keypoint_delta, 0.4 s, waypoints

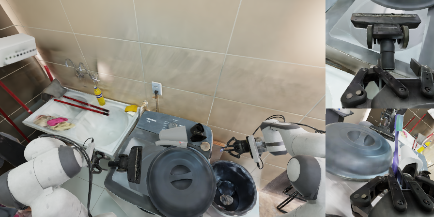R 354 894 507, -92 38 8, -13 -52 85, 13. L -400 1014 471, 72 68 11, 0 16 -99, 68. Camera 1034, -2 71 70, 100 3 0

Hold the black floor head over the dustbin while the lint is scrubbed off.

R500500500498493511502507489 L520548520515484506515481497
